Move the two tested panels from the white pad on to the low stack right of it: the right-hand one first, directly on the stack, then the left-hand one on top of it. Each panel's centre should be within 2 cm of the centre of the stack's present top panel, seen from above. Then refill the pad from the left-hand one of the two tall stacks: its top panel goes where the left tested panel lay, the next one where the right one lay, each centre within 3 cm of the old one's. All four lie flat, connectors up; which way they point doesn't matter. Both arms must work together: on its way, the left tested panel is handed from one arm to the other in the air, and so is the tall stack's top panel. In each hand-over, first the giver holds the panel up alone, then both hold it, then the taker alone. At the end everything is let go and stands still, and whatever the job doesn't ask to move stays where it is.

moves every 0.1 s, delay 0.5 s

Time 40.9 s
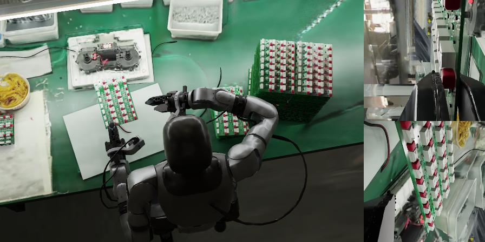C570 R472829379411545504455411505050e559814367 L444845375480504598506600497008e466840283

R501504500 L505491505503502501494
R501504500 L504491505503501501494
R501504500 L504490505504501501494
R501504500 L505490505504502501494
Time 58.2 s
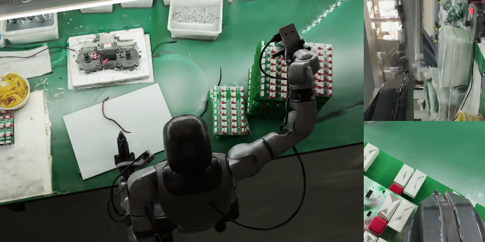C570 R573810422476566571590488541000e580794351 L451843360482502598504600499035e473829272

R502473491519485488506
R506470483522481480505
R509470478524479474500
R512474472524479469508
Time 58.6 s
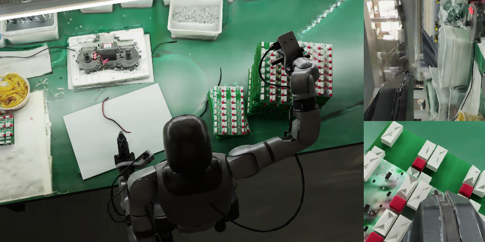C570 R572809417474565571589488543000e583795346 L451843360482502598504600499035e473829272

R514475470524478466507
R516481467522479464510
R516485466521479463507
R513489463519480464509
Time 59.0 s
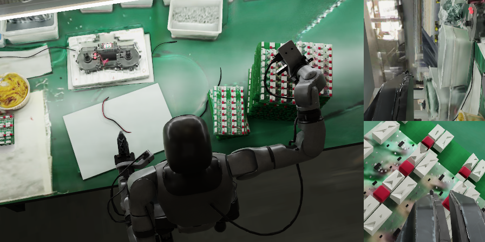C570 R576806410471558576571460558008e586799335 L451843360482502598504600499035e473829272

R509491460517480466506
R500494452513481473514e496509467
R491496446511482478512e495505462
R479495441508482485518
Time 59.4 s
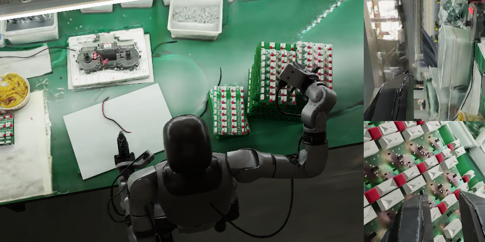C570 R581801400472551581539429558018e587807326 L451843360482502598504600499035e473829272

R473492441508482490512
R475495452504485493510
R480497462502488494500e491493469
R488499479500493496500e495490477
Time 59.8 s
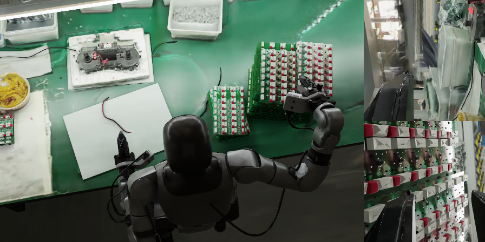C570 R582800384472548583501414551034e585813316 L451843360482502598504600499035e473829272

R493499490500496499500
R495498498501497500500
R497501499
R498501499
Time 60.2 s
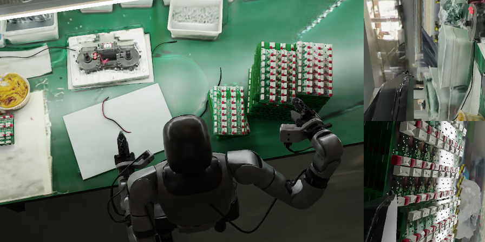C570 R575797367463546581484411543049e582815306 L451843360482502598504600499035e473829272

R498502499
R498502499
R498502499
R498502499
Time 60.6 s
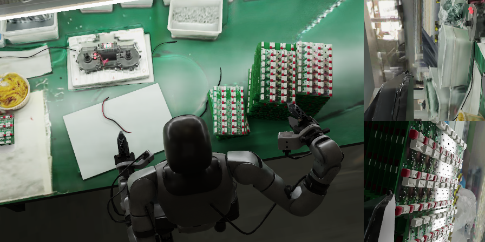C570 R573797364462546580481411541049e581814302 L451843360482502598504600499035e473829272

R498502499
R498502499
R498502500
R499502500
R499502500
R498511503503500503500
R496519507508501506500
R494530512513502508500
R492536515515501508500e471539499
R492534514513501506500e473530499
R492529511510500503500
R490516513506499501500
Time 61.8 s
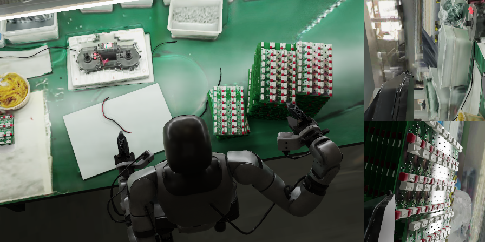C570 R573800366460536585487407533049e577820303 L451843360482502598504600499035e473829272

R489508517
R486503521
R484501524
R485500522
